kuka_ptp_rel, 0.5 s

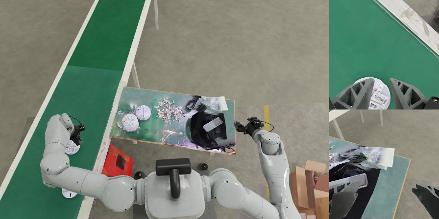R joints -143 -37 143 -117 60 37 17, 389 -442 219, 80 15 -58, 16 -99 -3, 79. L joints -21 -19 51 -63 -28 9 -64, 373 560 94, 1 -4 -100, -88 -47 1, 21. Camera -105 27 1299, 49 -1 -87, -5 -100 -2

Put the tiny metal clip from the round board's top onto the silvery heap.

L: PTP_REL {A1 5.34, A2 -1.39, A3 1.07, A4 9.17, A5 0.40, A6 -11.61, A7 1.24}
L: GRIP(22.1)
